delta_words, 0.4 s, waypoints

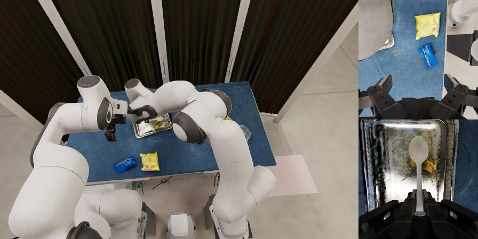R -222 1031 637, 6 100 -1, 32 -2 -95, 10. L -309 794 434, -3 100 -1, 6 0 -100, 85. Camera 1099, -2 85 53, 100 3 0

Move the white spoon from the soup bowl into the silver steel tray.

R left 8 down 36 away 13 tipaway 2 cw 1 tipright 2 close 9
